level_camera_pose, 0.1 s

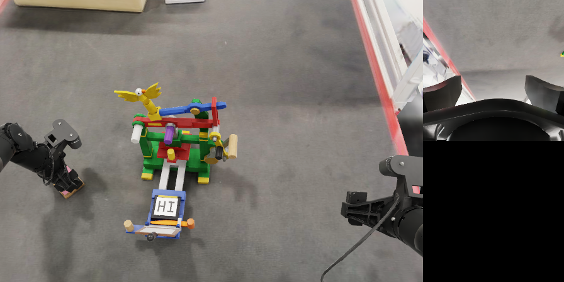R 291 563 254, 1 79 62, -100 -1 4, 85. L -352 758 409, 18 96 19, -72 0 69, 65. Camera 795, 0 83 56, 100 0 0
R573641314501579562400499504085 L412689352518596519428500569065

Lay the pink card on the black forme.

R573641314501579562400499504086 L412685352517596520428499569061
